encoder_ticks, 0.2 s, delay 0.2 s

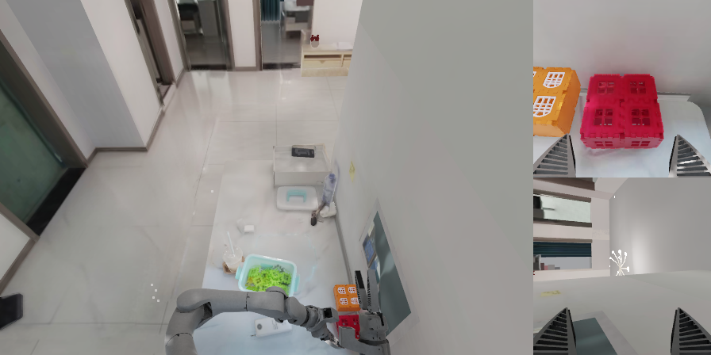R joints -133 4 7 -165 -84 5 -33, 320 -255 467, 91 -2 41, -41 1 91, 119. L joints -8 26 88 -122 -66 54 8, 276 -232 49, 0 -64 -77, -100 -1 0, 119. Camera -51 38 1292, 70 0 -72, -3 -100 -2
530,2093,2131,169,1095,2101,1676,119,1952,2347,3048,655,1296,2668,2143,119

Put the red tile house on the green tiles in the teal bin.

530,2093,2131,169,1095,2101,1676,119,1946,2275,2998,684,1242,2725,2179,120
